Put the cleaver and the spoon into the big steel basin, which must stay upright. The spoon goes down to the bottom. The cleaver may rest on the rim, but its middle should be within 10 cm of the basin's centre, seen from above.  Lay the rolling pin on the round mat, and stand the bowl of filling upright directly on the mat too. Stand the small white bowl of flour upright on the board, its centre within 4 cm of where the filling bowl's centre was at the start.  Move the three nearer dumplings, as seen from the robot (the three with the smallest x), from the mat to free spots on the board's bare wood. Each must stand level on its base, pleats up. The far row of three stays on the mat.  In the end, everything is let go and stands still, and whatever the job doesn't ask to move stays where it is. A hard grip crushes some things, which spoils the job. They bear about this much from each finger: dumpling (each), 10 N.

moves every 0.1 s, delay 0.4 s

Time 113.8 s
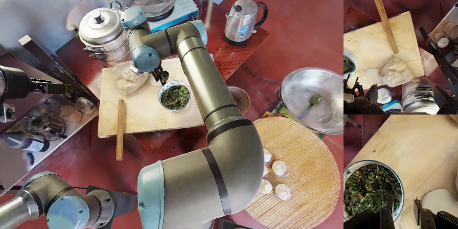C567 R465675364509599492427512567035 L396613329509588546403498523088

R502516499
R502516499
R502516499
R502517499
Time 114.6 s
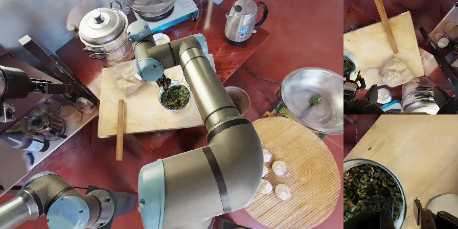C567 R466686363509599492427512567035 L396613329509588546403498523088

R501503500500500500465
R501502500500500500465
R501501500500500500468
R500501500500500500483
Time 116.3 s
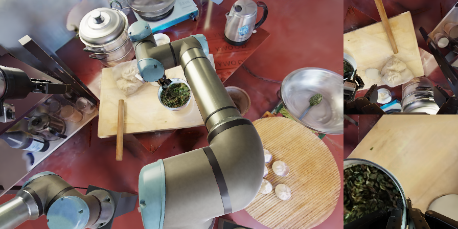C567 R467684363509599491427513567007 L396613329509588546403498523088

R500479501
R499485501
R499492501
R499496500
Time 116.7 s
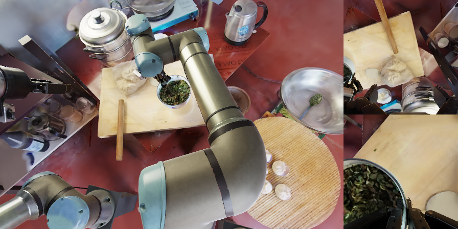C567 R467679363509599491427513567007 L396613329509588546403498523088

R500496500
R500497500
hold
hold
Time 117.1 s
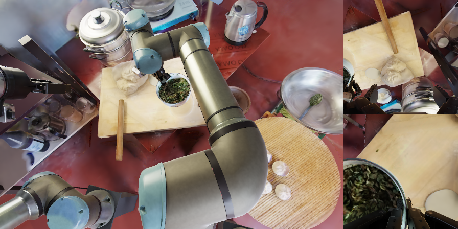C567 R467675363509599491427513567007 L396613329509588546403498523088

hold
R506500501
R523502505
R549505509500501501493
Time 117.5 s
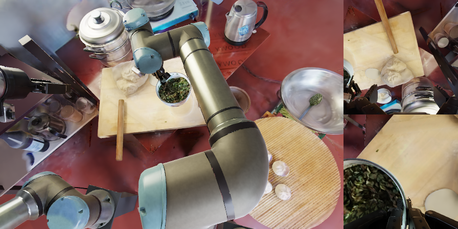C567 R467674363509599492427512567007 L396613329509588546403498523088

R577508511500503501493
R601511508500504501493
R620513502500504501493
R634516492500504502493
R643517479500505502493
R647519463500506501493
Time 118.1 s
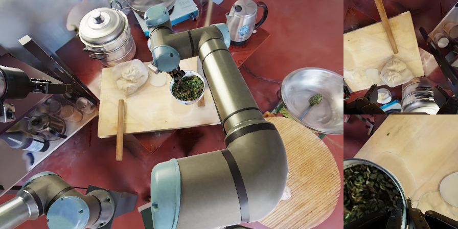C567 R486676366508599492428511568007 L396613329509588546403498523088

R646520446500506501493
R591513460500503501493
R585514451501503501493
R589517438501504500493
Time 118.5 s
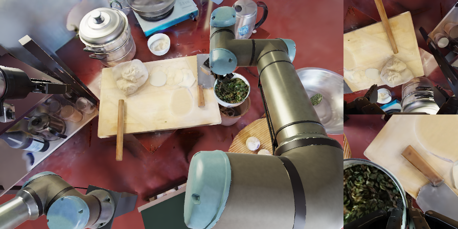C567 R535682362505599491432510572007 L396613329509588546403498523088

R616523406500506500493
R596522403500506500493
R578522401501505501493
R561521404501505500493
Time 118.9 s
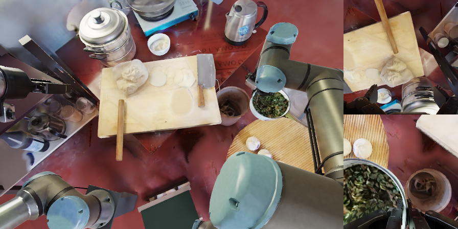C567 R574688344504600492435509576008 L396613329509588546403498523088

R545519412501504500493
R532516423500504500493
R522513437500503500493
R513510453
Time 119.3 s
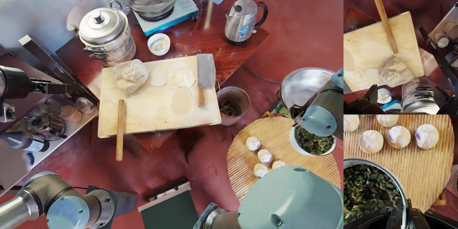C567 R608696308503600492441508580008 L396613329509588546403498523088

R507506471500502500493
R503503488
R501501497
hold
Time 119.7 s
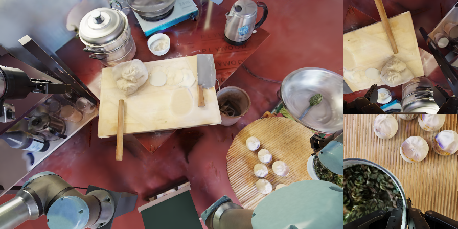C567 R620702281502600493445507583008 L396613329509588546403498523088

hold
hold
R500505500
R500510500
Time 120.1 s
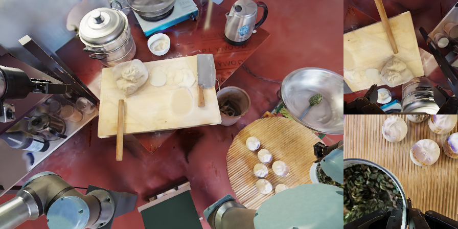C567 R621703276502600493446507584008 L396613329509588546403498523088

R500513500
R500514499
R500513499
R499514499
R500513500
R500513500
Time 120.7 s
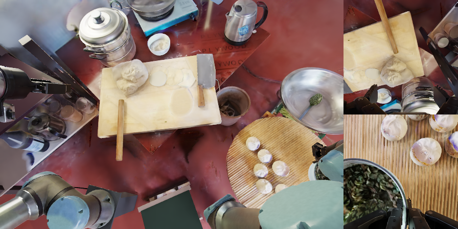C567 R621706276502600493446507584008 L396613329509588546403498523088

R500511500
R499510499
R499508500
R500506500
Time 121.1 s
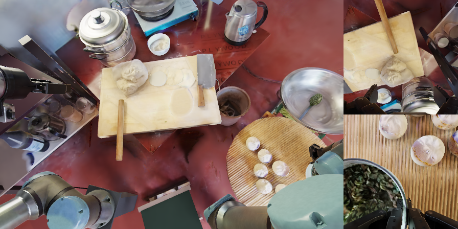C567 R621710276502600493446507584008 L396613329509588546403498523088

R500504500500500500528
R500503499500500500528
R499502499500500500527
R499502499499500500515
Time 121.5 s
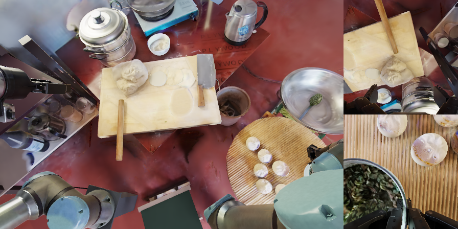C567 R621713276502600493446507584008 L396613329509588546403498523088

R499499500
R499496500
R499490501
R500486501
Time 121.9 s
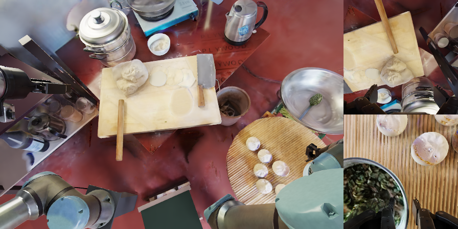C567 R621714276503600493446507584033 L396613329509588546403498523088

R500484502
R499484501
R499484501
R499484501
